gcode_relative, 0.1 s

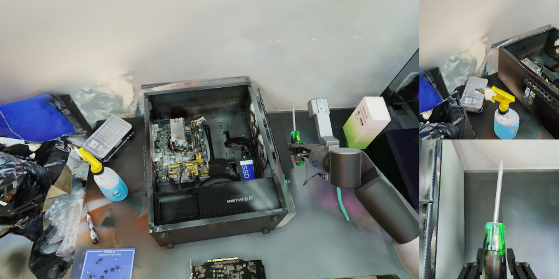R 529 -258 133, 61 4 -79, 0 -100 -5, 31. L 366 418 295, 75 -33 -58, -41 -91 -2, 70. Camera 138 32 878, 50 -3 -86, -6 -100 0

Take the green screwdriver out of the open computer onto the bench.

T1 G91 G1 X-12.5 Y-14.8 Z-23.4 A0.2 B3.3 C-0.4 S0.0
